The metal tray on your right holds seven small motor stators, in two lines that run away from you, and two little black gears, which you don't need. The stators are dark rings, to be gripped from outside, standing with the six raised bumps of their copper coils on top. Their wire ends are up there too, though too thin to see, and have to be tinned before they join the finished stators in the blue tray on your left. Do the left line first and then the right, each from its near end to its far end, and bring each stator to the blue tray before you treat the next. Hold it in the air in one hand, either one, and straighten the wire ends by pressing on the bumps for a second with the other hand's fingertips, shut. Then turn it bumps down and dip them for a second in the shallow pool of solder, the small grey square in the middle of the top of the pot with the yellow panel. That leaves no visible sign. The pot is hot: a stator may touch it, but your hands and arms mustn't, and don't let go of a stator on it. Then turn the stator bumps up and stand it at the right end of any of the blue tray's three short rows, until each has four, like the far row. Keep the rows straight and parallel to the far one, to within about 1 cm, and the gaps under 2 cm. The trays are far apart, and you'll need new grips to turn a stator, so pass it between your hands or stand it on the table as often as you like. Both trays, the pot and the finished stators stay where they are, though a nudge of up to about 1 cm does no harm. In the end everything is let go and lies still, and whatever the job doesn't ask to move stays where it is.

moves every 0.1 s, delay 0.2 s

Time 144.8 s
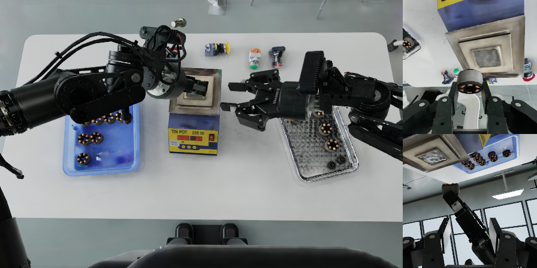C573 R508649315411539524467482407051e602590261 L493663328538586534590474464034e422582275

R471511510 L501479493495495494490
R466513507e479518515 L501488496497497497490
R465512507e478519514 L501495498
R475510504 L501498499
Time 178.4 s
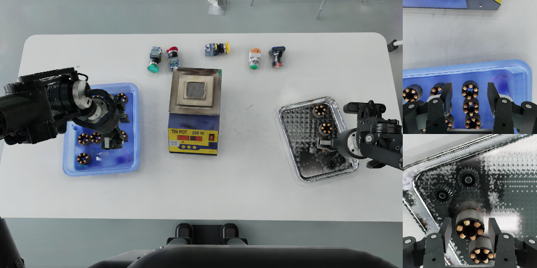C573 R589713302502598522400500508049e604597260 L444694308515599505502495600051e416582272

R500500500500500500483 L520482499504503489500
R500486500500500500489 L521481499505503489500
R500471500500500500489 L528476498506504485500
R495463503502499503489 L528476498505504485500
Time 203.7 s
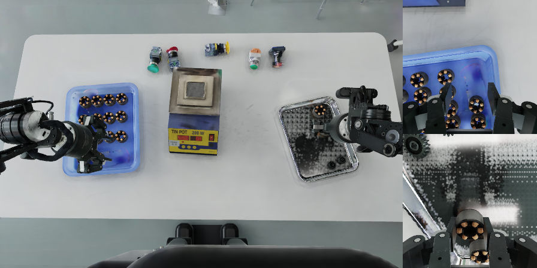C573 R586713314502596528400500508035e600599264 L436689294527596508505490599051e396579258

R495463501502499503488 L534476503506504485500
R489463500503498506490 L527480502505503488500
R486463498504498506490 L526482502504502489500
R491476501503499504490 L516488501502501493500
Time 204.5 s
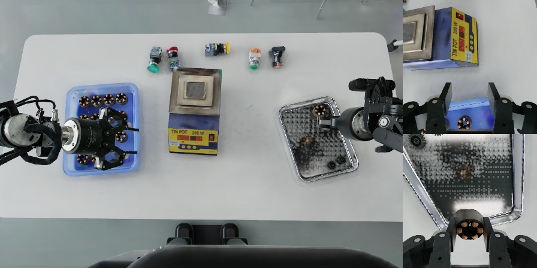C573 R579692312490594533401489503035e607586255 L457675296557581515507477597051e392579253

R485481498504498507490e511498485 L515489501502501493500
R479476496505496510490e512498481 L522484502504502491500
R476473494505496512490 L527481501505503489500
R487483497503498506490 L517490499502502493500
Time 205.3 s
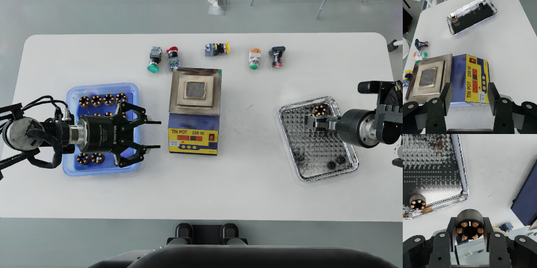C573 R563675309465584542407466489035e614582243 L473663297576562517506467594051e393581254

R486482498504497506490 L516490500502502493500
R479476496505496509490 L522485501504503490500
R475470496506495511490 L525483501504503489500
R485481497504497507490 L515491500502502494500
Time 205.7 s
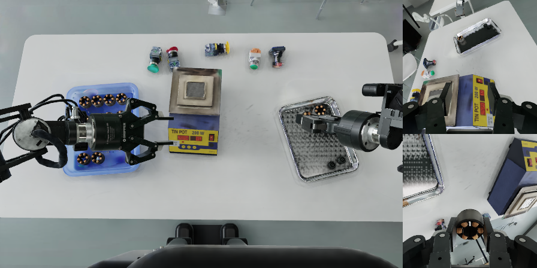C573 R555667308453576545412456482035e616581239 L482658298584551517504462592051e394583256

R485481498504498507490 L516490500503502493500
R479476496505496510490 L522484501504503490500
R475472494506495511490 L525483500504503489500
R486483497504498506490 L515490500502502493500e502510505
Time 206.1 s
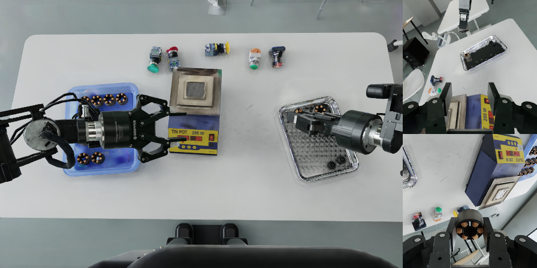C573 R547658306442566547419447474035e617581235 L489652298591539517502457590051e395585259

R485483496503497507490 L516490500502502493500
R479476495505496510490 L521485501503503490500
R475472494506495511490 L526482500504504489500
R485483496503497506490 L516490500503502494500
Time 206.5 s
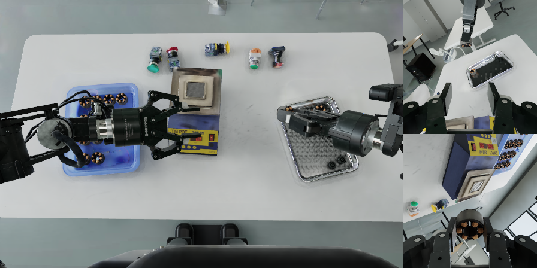C573 R539649304432556547428440467035e618581234 L497646299595526515499453588051e397589262

R480477495505496509490 L520484500503502491500
R468464492507494514490 L529473501505503486500
R464469491506494512490 L527475499504504488500
R466479493504496509490e497508513 L518483499502503492500
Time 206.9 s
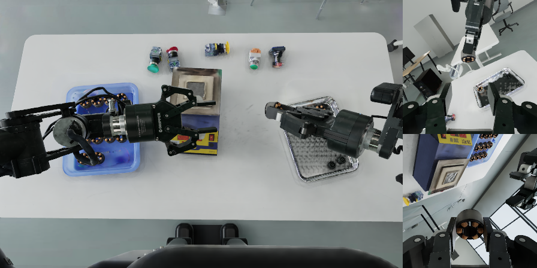C573 R530638302422541547439433457035e618581234 L506639299598512513495449586051e401593265

R471486493503497507490e497509513 L512487500502502495500e502513502
R476494494500498503490 L507493500501501497500e498511499
R478498496
R485497498
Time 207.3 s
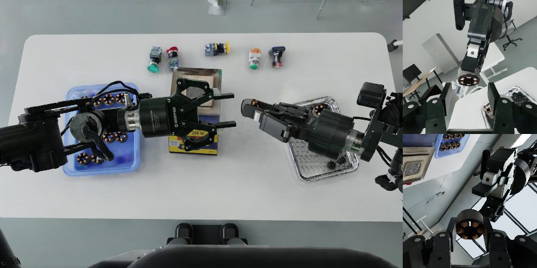C573 R517630300415529545449430450035e617583238 L513631299600500510492447584051e404598268

R494498498
L500500499501500500471
L500500499500500500471
L500500500500500500482
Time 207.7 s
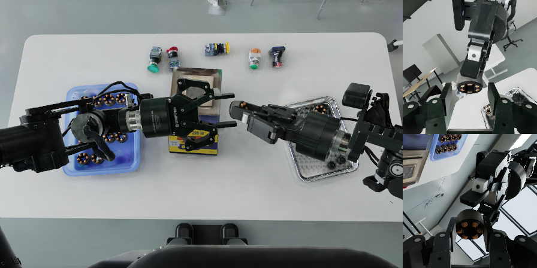C573 R513630299415529544450429450035e616583242 L514632299600500510492447584046e404599268

L500500499500500500489
R501498500500498499514 L500500500500500500489
R503498499498496498512 L500500500500500500489
R506497499496494496509
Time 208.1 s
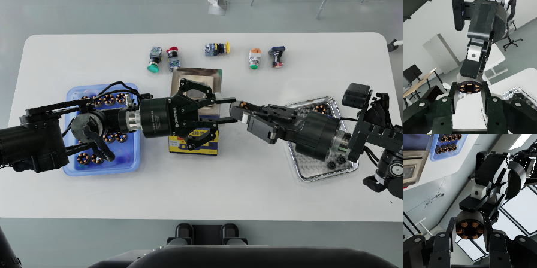C573 R513630299415530543450429450036e616583241 L514632299600500510492447584034e404599268

R509497499495493494500 Le497506497
R510494500495492494500 Le496507497
R511494500494491494500
R509495501495493494500
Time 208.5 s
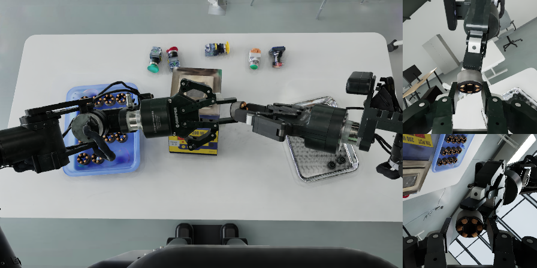C573 R515629298413538533450429450046e615581240 L514631299600500510492447584034e404600268

R506497500496494495500
R503499499498497498460
R500500501499499500460
R499501500499499500468
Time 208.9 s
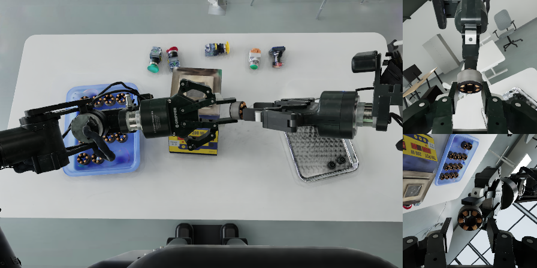C573 R518628297414545522450429450040e614579241 L514632299600500510492447584034e403600267

R498503500499500499487
R497503500
R496503499
R495503500 Le497506497
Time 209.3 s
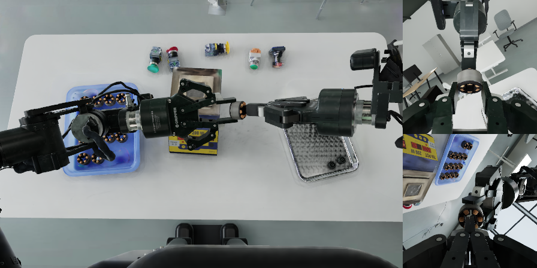C573 R517628298414546522450429450000e614579242 L514632299600500510492447584034e403601267

R495504500 Le497506497
R496503499
R498502498 L502498498
R499501497 L502497498
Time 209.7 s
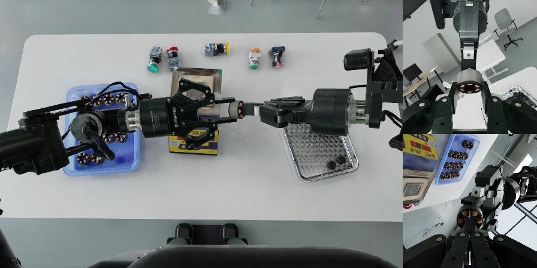C573 R516629299414546522449430450000e613579243 L513632300599500510491447584034e402602267

R499501497 L502497498
R499501497 L502497498
R499501497 L502497498
R499501497 L502497498
R499501497 L502497498
R499501497 L502497498
R499501497 L502497498
R499501497 L502497498
R499501497 L502497498
R499501497 L502497498
R499501497 L502497498
R499501497 L502497498
R499501497 L502497498
R499501497 L502497498
R499501498 L502497498
R499501498 L502497498
R502500497 L495502501503502502490
R505498496 L488507504505503504490
R510496496499499500540 L488511510509504508490
R511495496500499500540 L492511511512506511490
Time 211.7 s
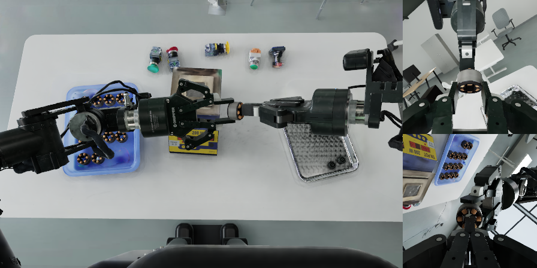C573 R516629298414546522450429450000e613579243 L512633300600502508494445583034e402602267

R513494498500500500540 L495508511514507512490
R515493497500500500522 L495509511515506512490e505497504
R516494498501500499509 L496509511515506512490e505498504
R517495498503499499500 L496509512514506511490
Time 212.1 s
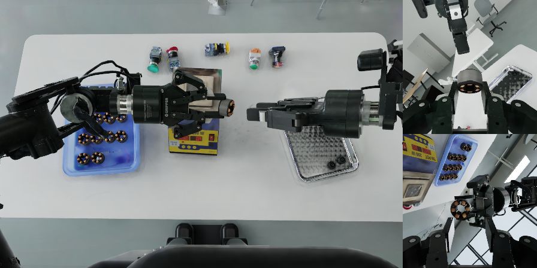C573 R520627297413545521451429450046e615578239 L508638304599517502510431572034e404598268

R511499499504498499500 L496509512514507512490
R505503501505498499500 L496508511514507512490
R499508502505498499500 L496508511514506512490
R496510502505498500500 L496509511514506512490
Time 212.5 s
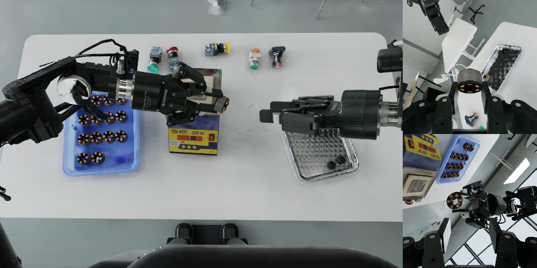C573 R525625296414545522451433445051e617578235 L506643308594534498529421554034e406596270

R494511500505497499500 L496509512514507512490
R495512500504497499500 L496509511514507512490
R494511500504497499500 L496509511514506512490
R495512500505497499500 L496509511514506512490
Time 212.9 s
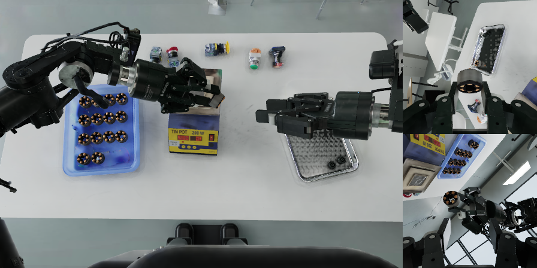C573 R523628298413544523452439437051e616580237 L503647313587550498548419534034e410593272

R495512500505497499500 L496508512514506511490
R495512500504497498500 L496508512513506511490
R494512501504497498500 L496509512513506512490
R495511502505497499500e499510507 L496509512514507512490
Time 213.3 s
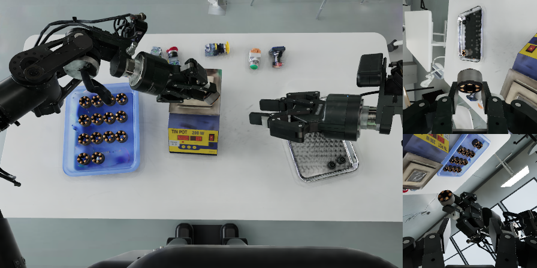C573 R521631298413543524454445430051e616581240 L501652317576564502564424512034e414590273

R495512501505497499500e500511506 L496508512514507512490
R495512501504498499500 L497508512514506511490
R495512502504497498500 L497508511514506511490
R495512502505497498500 L497509509514507512490
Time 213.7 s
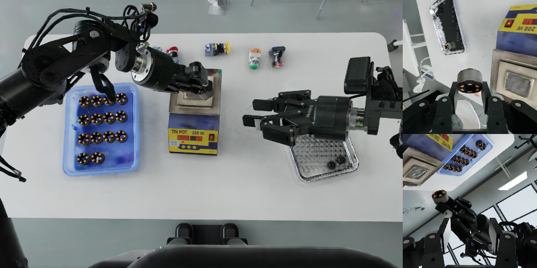C573 R518635299412542524457452424051e615584243 L498656323564576509577436491034e417588274

R495512502505497499500 L497509510514507512490
R496513501505498499500 L498509510514507511490
R496512501504498499500 L498509510513507511490
R495513501504497498500 L498508510513507511490
